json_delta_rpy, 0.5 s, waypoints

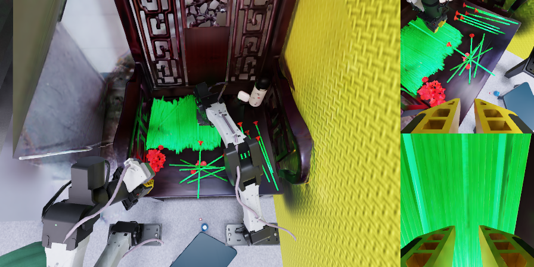R 467 -68 42, 17 0 -99, -1 -100 0, 24. L 172 121 281, 39 -58 -71, -82 -57 2, 13. Camera 75 -45 906, 36 1 -93, -1 -100 -2

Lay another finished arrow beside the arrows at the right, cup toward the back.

{"right": {"position": {"x": -13.7, "y": 5.5, "z": 45.2}, "rotation": {"roll": 1.1, "pitch": -2.0, "yaw": 0.0}, "grip": 0.25}, "left": {"position": {"x": 0.1, "y": 0.1, "z": -0.1}, "rotation": {"roll": 0.1, "pitch": 0.0, "yaw": 0.1}, "grip": 0.13}}
